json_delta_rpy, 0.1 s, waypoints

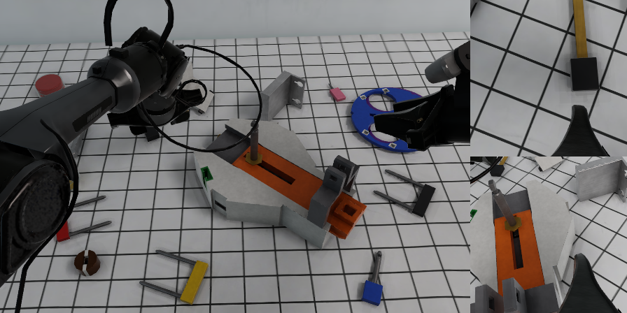R 409 -153 180, 56 63 -53, 65 -74 -19, 41. L 518 187 71, 45 18 -87, 36 -93 0, 43. Camera 17 48 581, 64 1 -77, -1 -100 -2

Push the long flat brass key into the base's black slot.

{"right": {"position": {"x": 0.2, "y": 0.1, "z": 0.0}, "rotation": {"roll": -0.1, "pitch": 0.0, "yaw": 0.2}}, "left": {"position": {"x": 6.4, "y": 9.6, "z": -12.3}, "rotation": {"roll": -0.1, "pitch": 1.4, "yaw": 3.9}, "grip": 0.44}}
